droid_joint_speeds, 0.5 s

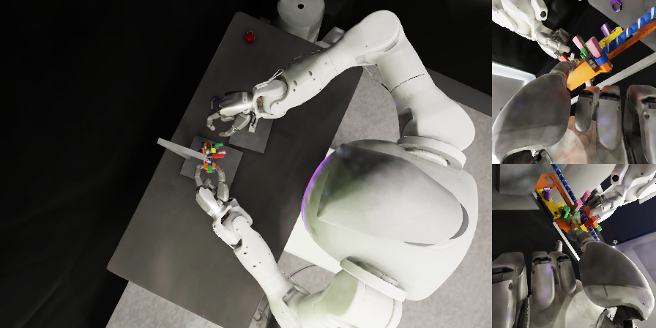R joints 87 -45 -19 96 -62 -28 -5, 519 -25 206, 21 77 -60, -98 19 -10, 21, tips -51 -72 198, -48 -99 197, -29 -70 100, -9 -76 95, 8 -85 85. L joints 12 -36 62 98 -85 -13 4, 486 92 184, 36 -91 -20, 93 37 -3, 32, tips -47 77 195, -46 119 195, -23 78 97, -4 79 90, 17 85 83. Camera 347 107 1089, 4 -9 -100, -90 -44 0

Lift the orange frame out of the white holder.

[0.00, 0.00, 0.00, 0.00, 0.00, 0.00, 0.00, 0.76, 0.000, 0.000, 0.000, 0.000, 0.000, 0.000, 0.000, 0.000, 0.000, 0.000, 0.000, 0.000, 0.000, 0.000, 0.000, 0.06, 0.01, -0.02, -0.05, 0.01, 0.06, 0.02, 1.00, 0.000, 0.000, 0.000, 0.000, 0.000, 0.000, 0.000, 0.000, 0.000, 0.000, 0.000, 0.000, 0.000, 0.000, 0.000]
